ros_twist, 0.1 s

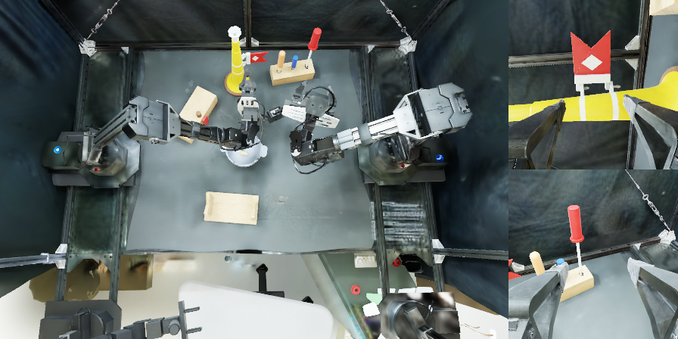R 145 -195 244, 95 -28 -15, -28 -96 -1, 59. L 238 0 129, 100 -8 -1, -1 1 -100, 60. Camera -266 -8 1058, 21 -1 -98, -1 -100 1

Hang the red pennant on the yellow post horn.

finished: true
